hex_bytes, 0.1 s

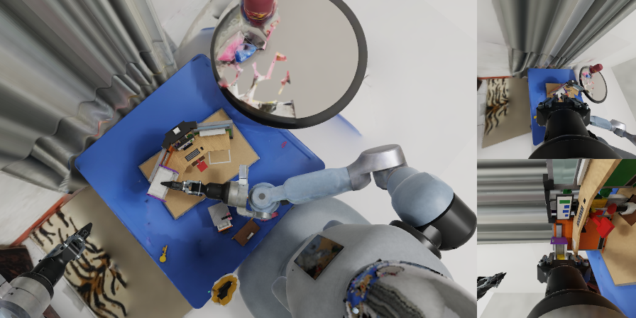R -212 1115 98, -99 -1 13, -1 100 -1, 40. L -327 833 -21, 15 82 56, 78 -44 45, 16. Camera 1304, 0 99 15, 100 0 0

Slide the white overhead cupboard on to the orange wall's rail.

83F8017EE800800800FFF800800800800800800D90
